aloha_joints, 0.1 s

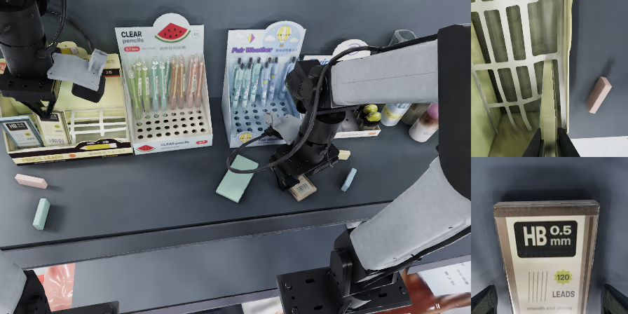R joints 4 87 41 -44 -1 -19, 217 -210 6, -1 2 -100, 39 -92 -2, 67. L joints -5 105 88 -75 -7 87, 335 223 122, -1 13 -99, -100 3 2, 9. Camera -91 15 554, 55 -17 -82, -18 -98 9
[-0.086, 1.835, 1.544, -1.306, -0.129, 1.512, 0.09, 0.072, 1.520, 0.719, -0.777, -0.018, -0.327, 0.69]

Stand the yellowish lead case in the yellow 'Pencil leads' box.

[0.009, 1.810, 1.485, -1.235, -0.015, 1.619, 0.00, 0.072, 1.520, 0.719, -0.777, -0.018, -0.327, 0.69]
